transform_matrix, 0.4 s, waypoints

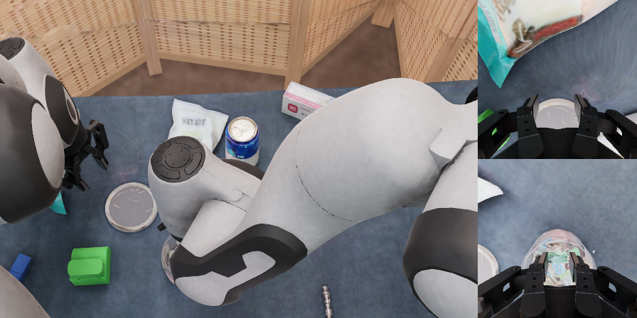R 276 112 75, 0 0 -100, -81 -58 0, 28. L 431 311 63, -12 -17 -98, 81 -59 1, 46. Camera -51 50 1017, 47 -2 -88, -4 -100 0
right matrix: 0.583 -0.812 -0.001 0.276 -0.812 -0.583 -0.003 0.112 0.002 0.002 -1.000 0.075; gripper: 0.028
left matrix: 0.579 0.807 -0.116 0.431 0.788 -0.591 -0.173 0.311 -0.208 0.008 -0.978 0.063; gripper: 0.046

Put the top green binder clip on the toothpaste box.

right matrix: 0.583 -0.812 -0.002 0.277 -0.812 -0.583 -0.002 0.113 0.000 0.002 -1.000 0.074; gripper: 0.008
left matrix: 0.579 0.807 -0.115 0.431 0.788 -0.591 -0.172 0.311 -0.207 0.009 -0.978 0.063
